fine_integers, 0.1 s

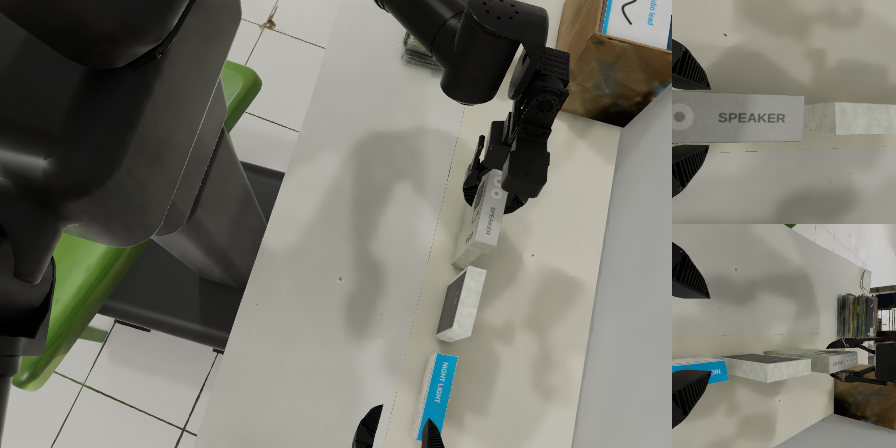R 394 -254 219, 1 82 -58, 100 -1 1, 59. L 456 102 143, 1 -37 -93, -100 0 -1, 47. Camera 297 -231 969, -8 27 -96, 96 28 0
39399,-25398,21865,-16543,-16458,-8597,5902,45574,10230,14299,20137,-20263,3981,4733

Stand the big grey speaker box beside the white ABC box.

39397,-25400,21852,-16556,-16455,-8594,5972,45556,10311,14316,20179,-20310,3906,5968
